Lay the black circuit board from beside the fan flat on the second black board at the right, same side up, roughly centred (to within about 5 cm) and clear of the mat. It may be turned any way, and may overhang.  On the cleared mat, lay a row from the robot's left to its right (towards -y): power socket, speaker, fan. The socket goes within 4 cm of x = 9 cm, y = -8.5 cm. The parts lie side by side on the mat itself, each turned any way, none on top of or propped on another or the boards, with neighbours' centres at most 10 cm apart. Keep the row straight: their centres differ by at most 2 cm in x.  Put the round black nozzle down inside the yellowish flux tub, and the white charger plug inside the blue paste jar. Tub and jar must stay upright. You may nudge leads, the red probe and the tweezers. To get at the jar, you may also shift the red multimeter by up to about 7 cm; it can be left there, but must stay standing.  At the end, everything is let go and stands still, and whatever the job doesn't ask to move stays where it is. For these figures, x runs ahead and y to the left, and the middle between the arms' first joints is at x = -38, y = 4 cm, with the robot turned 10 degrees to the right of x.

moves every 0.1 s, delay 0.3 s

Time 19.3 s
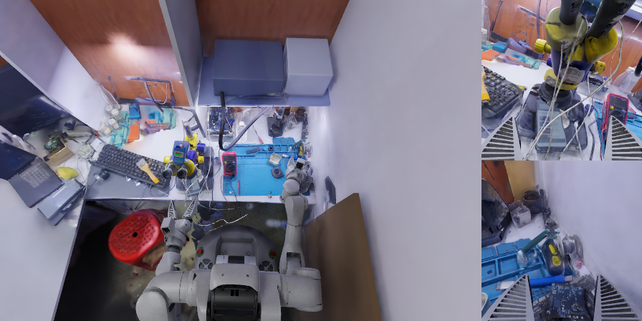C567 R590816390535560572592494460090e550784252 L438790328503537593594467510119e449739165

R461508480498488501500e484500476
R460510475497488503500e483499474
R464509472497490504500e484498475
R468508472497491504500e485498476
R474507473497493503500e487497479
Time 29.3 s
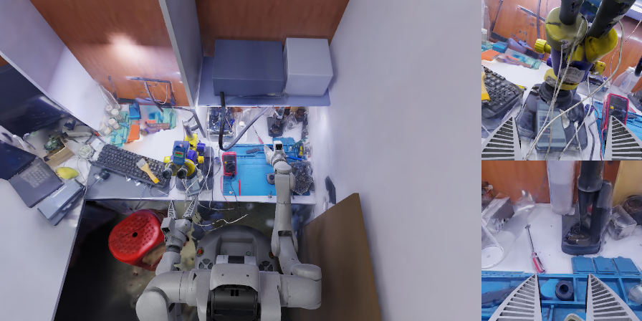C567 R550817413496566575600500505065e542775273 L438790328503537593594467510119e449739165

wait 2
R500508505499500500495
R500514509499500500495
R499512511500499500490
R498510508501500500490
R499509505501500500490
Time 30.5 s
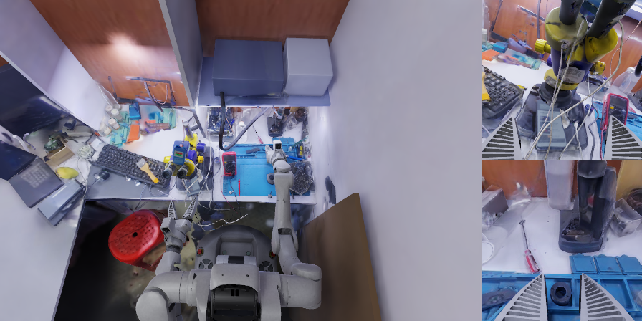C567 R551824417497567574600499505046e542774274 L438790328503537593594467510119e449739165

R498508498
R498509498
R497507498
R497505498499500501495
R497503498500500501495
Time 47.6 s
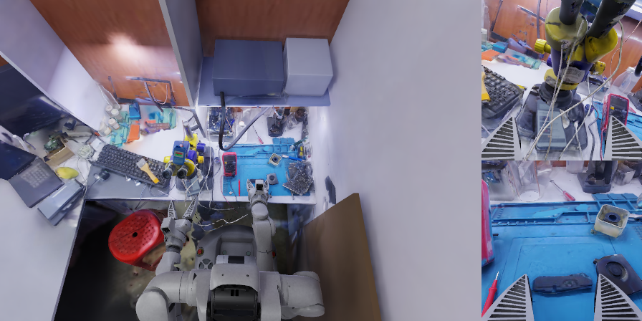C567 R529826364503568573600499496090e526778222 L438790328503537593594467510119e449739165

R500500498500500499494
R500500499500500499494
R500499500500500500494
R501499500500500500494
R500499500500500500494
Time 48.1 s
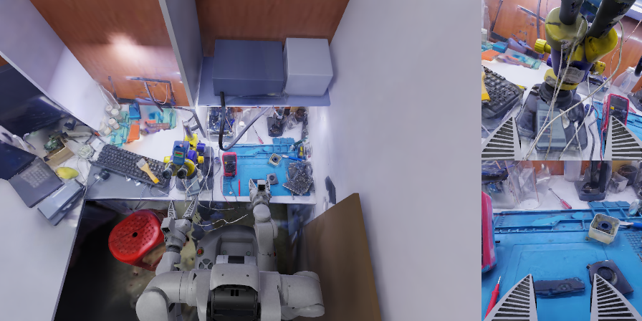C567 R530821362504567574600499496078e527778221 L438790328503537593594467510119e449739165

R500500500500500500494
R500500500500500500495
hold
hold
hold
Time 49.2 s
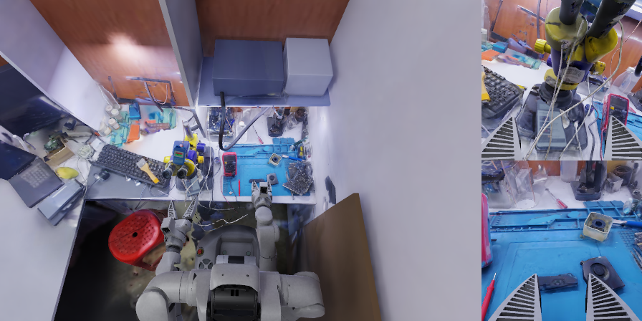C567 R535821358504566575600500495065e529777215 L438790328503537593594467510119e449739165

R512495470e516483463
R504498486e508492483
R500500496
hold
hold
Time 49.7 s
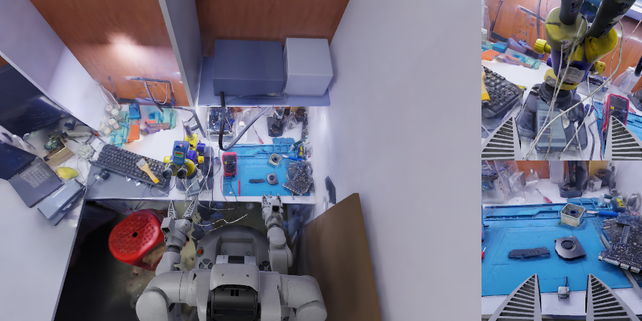C567 R546820341504562578600500495065e537771193 L438790328503537593594467510119e449739165

hold
R500507504501499500495
R502514508501500500495
R500515508500500500490
R499511507500500500490
R499508507501500500490
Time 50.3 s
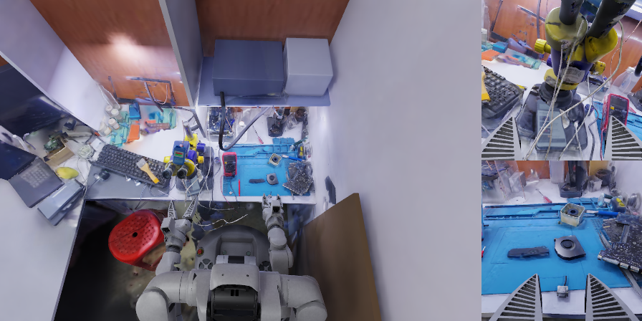C567 R546822341503562579600500496061e538771192 L438790328503537593594467510119e449739165

R499508505501500501492
R500505504500500501494
R499504503
R499504502
R499504502
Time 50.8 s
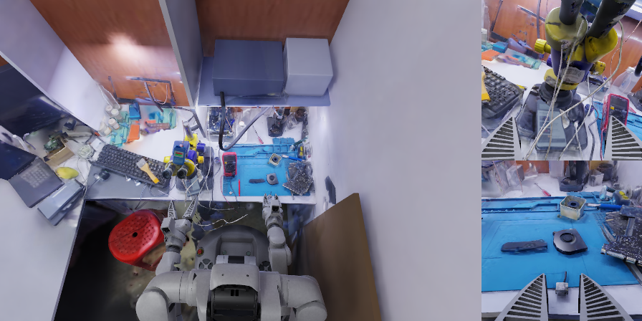C567 R547827343504562579600500496043e538772193 L438790328503537593594467510119e449739165

R499504502
R499505502
R499504502
R499501501501500500495
R499499501501500500495
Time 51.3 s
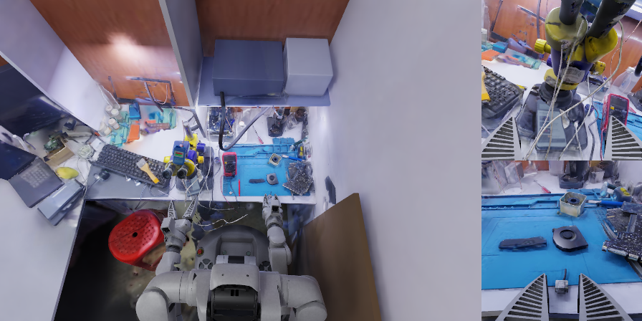C567 R547830343504562578600500496042e538772193 L438790328503537593594467510119e449739165

R499500501500500500490
R499501500500500500490
R499501500500500500490
R499499501500500500490
R499500500500500500490
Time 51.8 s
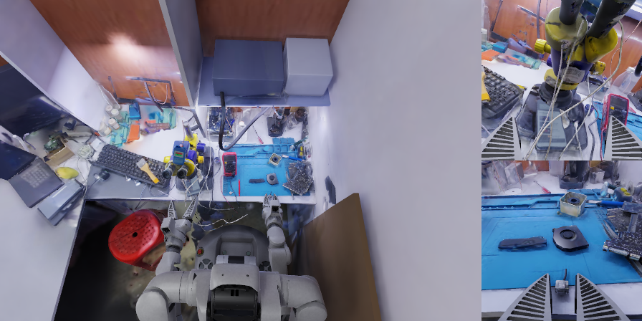C567 R547830344503561579600500496031e538772193 L438790328503537593594467510119e449739165

R500500500500500500490
R500499501500500500491
R500499501500500500495
R500499500500500500495
R500499500500500500495
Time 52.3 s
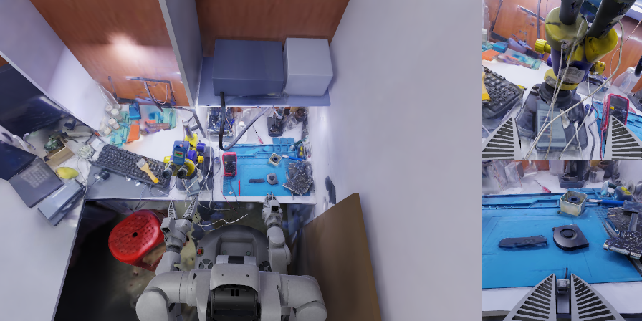C567 R546831344504562579600500496017e538772193 L438790328503537593594467510119e449739165

R500500500500500500505
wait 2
R498488501
R495476502
R485480509500499500500
R474491515500498500500
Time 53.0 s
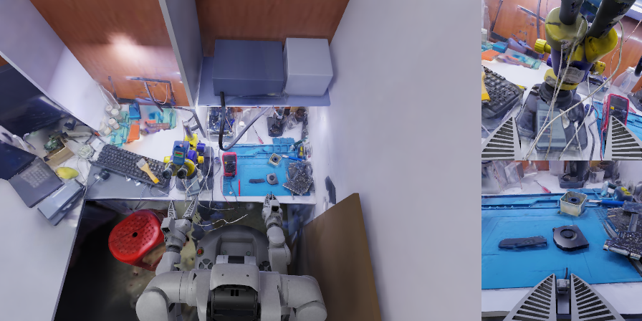C567 R546830344503562579600500496017e538772194 L438790328503537593594467510119e449739165

R473497516501498500500
R473498516501498500500
R471499517500498499500
R469499518500498499500
R469499518500498500500
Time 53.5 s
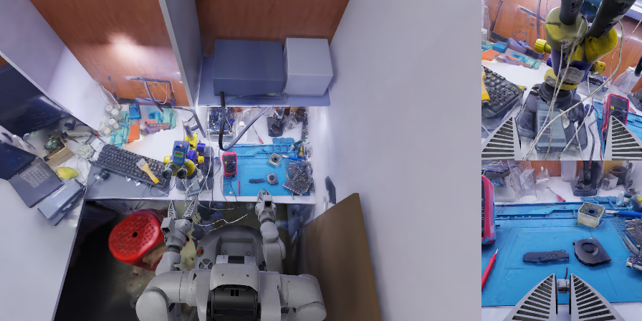C567 R535824348500562579600501499017e535774199 L438790328503537593594467510119e449739165

R470499517500498500500
R474499516
R483499512e499505513
R487502509501499500500e503505510
R486504508
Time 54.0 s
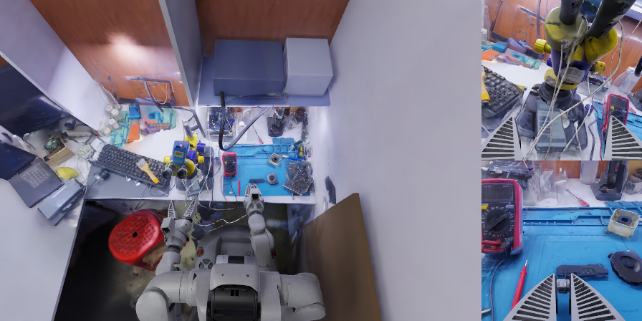C567 R519824357497562578600500503017e531776208 L438790328503537593594467510119e449739165

R486504507
R489503506500499500500
R495504504
R498505503
R499506502e508504502
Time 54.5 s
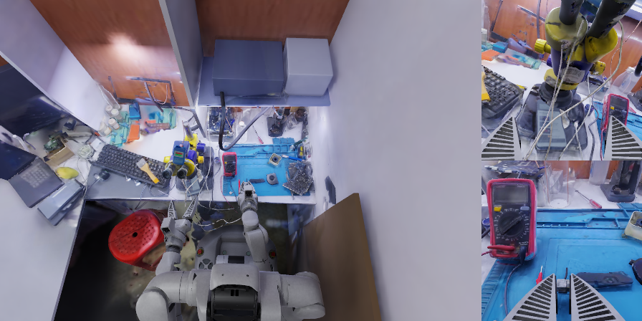C567 R512826360496562578600500504017e530777212 L438790328503537593594467510119e449739165

R500506501e510505502
R502505502
R501505502
R501505501
R502503501
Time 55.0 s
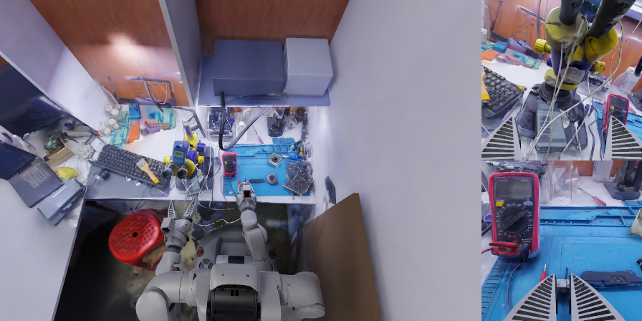C567 R511828361496562578600500505017e531778214 L438790328503537593594467510119e449739165

R502502501
R502502500
hold
hold
hold
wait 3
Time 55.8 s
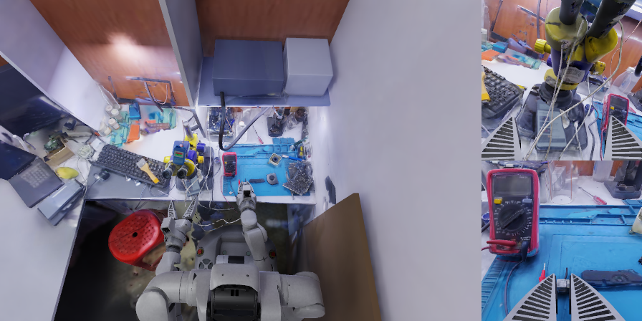C567 R511830362496562579600500505017e532779214 L438790328503537593594467510119e449739165

R500500500500500500514
R500500500500500500512
R500500500500500500508
hold
hold
hold
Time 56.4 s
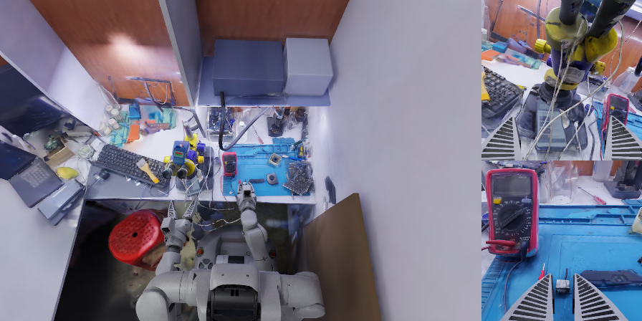C567 R511830362496562579600500505027e532779214 L438790328503537593594467510119e449739165

R499492500500500500509
R499483501500500500509
R497482502501500500533
R497485505501500500529
R497489505501500499540
R497488506502500499530
R497489505502500500540e503503506
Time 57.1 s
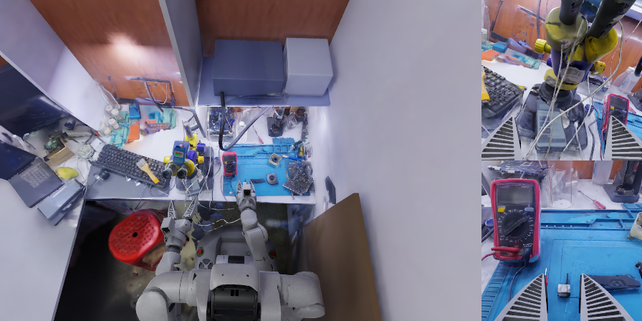C567 R511826361496562579600501505053e531779214 L438790328503537593594467510119e449739165

R498489505501500500532e504503507
R497492504501499500519
R497495502501500500506
R497497501
R497498501
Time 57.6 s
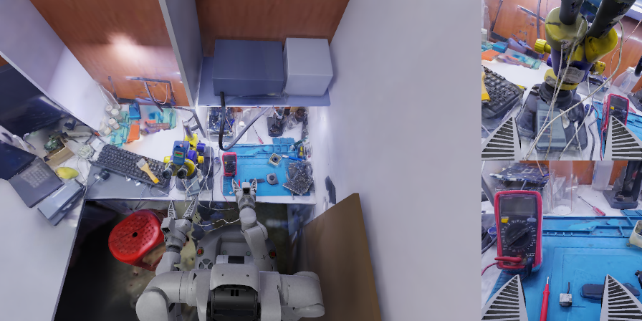C567 R510822363496561579600500504112e531779216 L438790328503537593594467510119e449739165

R498498500
R498498500
hold
hold
hold
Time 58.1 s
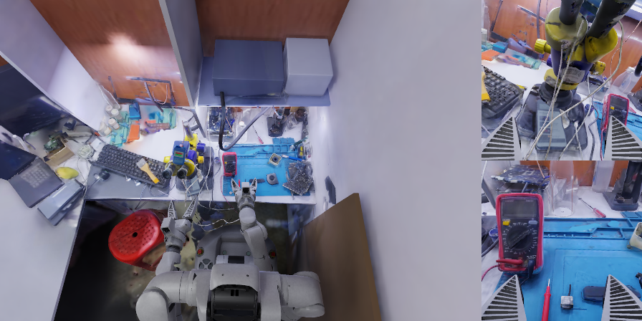C567 R509821364496560580600500504115e531779217 L438790328503537593594467510119e449739165

hold
R489493510501498500500e499502511
R463479530505495501500e496505531
R442466544508492501500e493505547
R450466540507493501500e494503542
R476480522504497500500e497501524
R494492508
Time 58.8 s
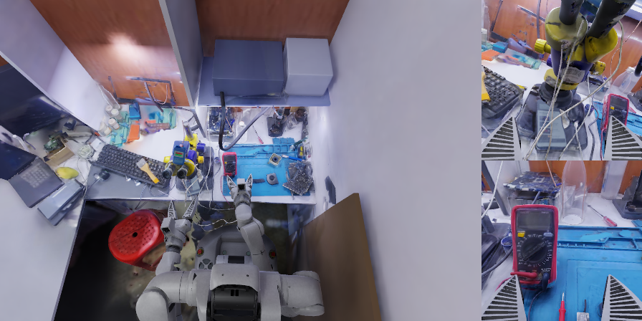C567 R500817370492557582600500509115e531780222 L438790328503537593594467510119e449739165

R498499501
hold
hold
hold
hold
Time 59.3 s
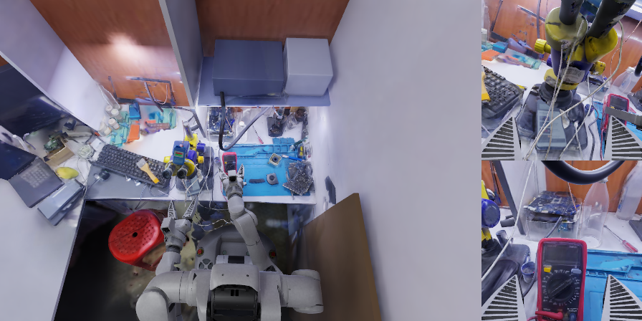C567 R491810378489553584599499513115e530781232 L438790328503537593594467510119e449739165

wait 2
R499507506500500500493
R499512510500500500493
R500509509500500500492
R499507508
R499507509
R499506508e507503509
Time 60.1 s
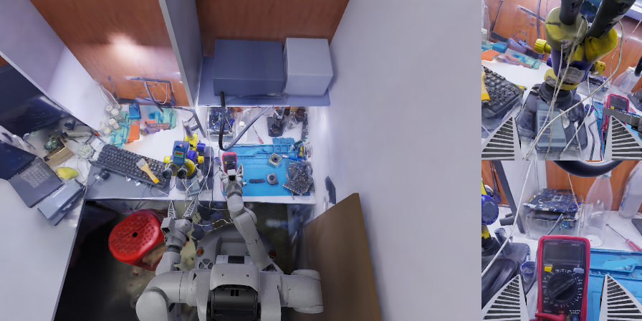C567 R491813380489553584599499513107e530781233 L438790328503537593594467510119e449739165

R500503505e508503507
R502502505
R499503504
R499503504
R499503505
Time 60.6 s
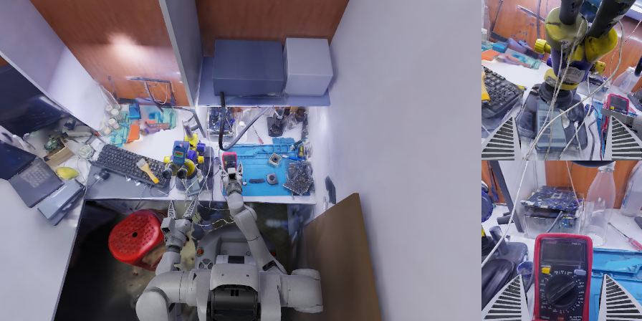C567 R491816383489553584599500513105e532782237 L438790328503537593594467510119e449739165

R499503505
R499503504
R500501503500500501493e505502504
R500500502500500501493e505502503
R503499502501500500486
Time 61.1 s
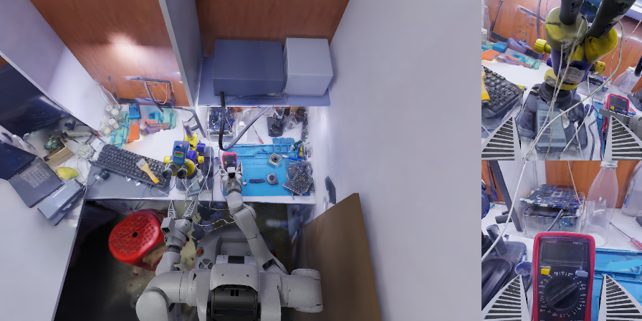C567 R490817385489553584599499513105e532782238 L438790328503537593594467510119e449739165

R501499500500500500486
R499500499500500500486
R499500500500500500486
R500500500500500500486
R500500500500500500493
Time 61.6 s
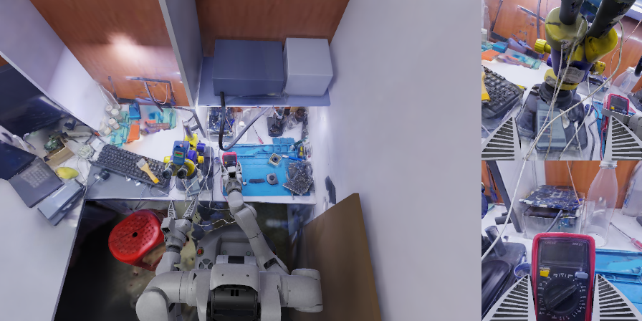C567 R490817386489553584599500513083e533782239 L438790328503537593594467510119e449739165

R500500500500500500493
R500500500500500500493
hold
hold
hold
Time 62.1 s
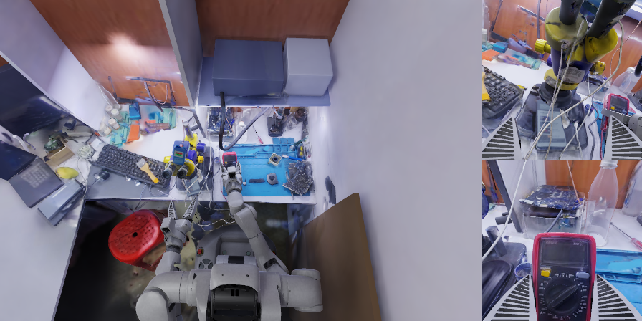C567 R490817386489553584599500513081e533782239 L438790328503537593594467510119e449739165

R503498500
R505495500
R509495501
R511498501
R510501500
R507502499
R506502499
R504502499
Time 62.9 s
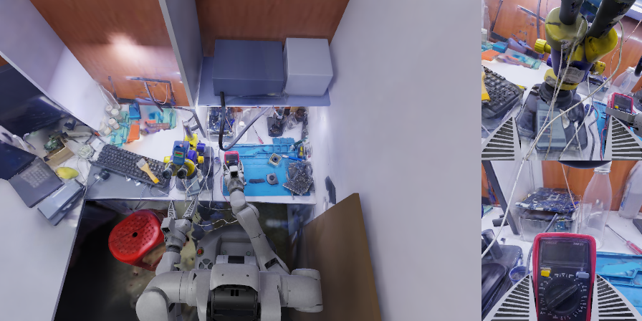C567 R493816386489553584599500513081e534783239 L438790328503537593594467510119e449739165

R503503498
R503505498
R504506499
R503504500
R502503499
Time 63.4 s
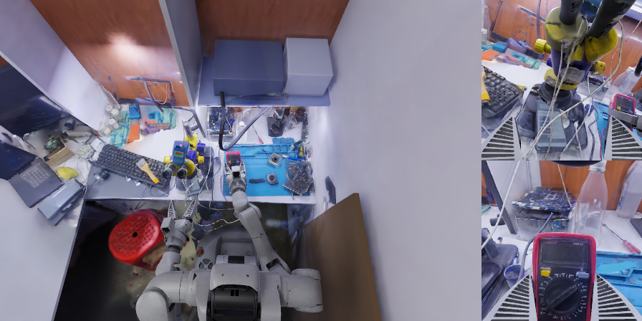C567 R495816386489553584599500513081e536783239 L438790328503537593594467510119e449739165

hold
hold
hold
hold
hold
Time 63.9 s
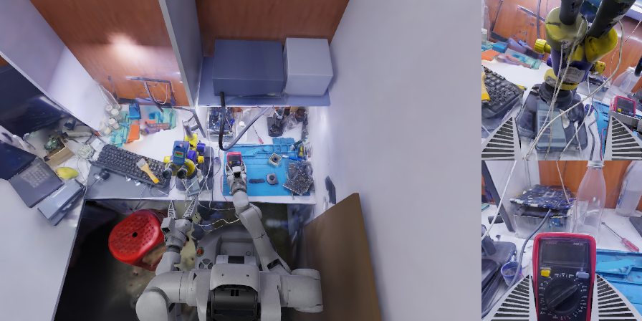C567 R496817386489553584599499513081e537783238 L438790328503537593594467510119e449739165

hold
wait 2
R500500500500500500520
R500500500500500500520
R500500500500500500515
hold
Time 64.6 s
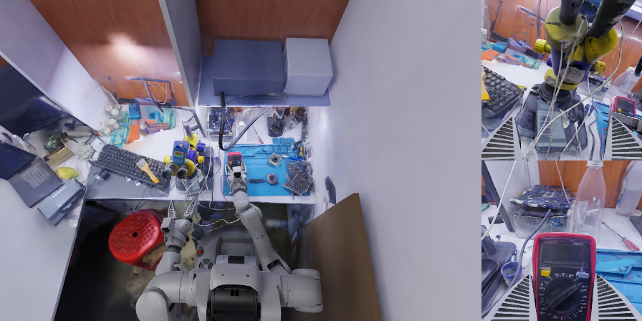C567 R496817386489553584599500513083e537783238 L438790328503537593594467510119e449739165

hold
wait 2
R502495489
R503491480
R503494480
R502497483499500499496
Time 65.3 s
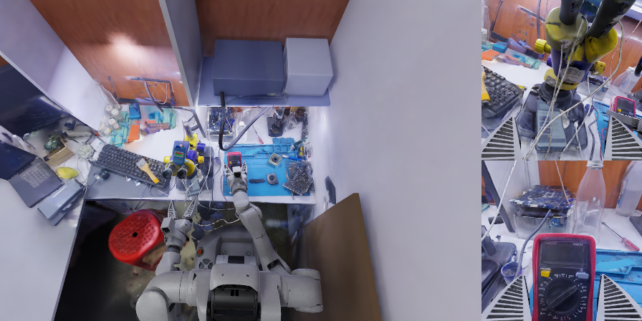C567 R497817385488553584599500513099e537783238 L438790328503537593594467510119e449739165

R502497484
R502496485
R502497488
R502498491
R502499493
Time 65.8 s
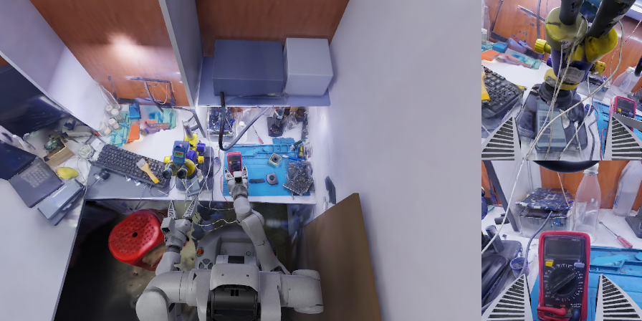C567 R497813377488553584599501513095e538784231 L438790328503537593594467510119e449739165

R502500494501500499493
R502501494501500499493
R501500494501500499486
R500499494501500499486
R501500495501500499486
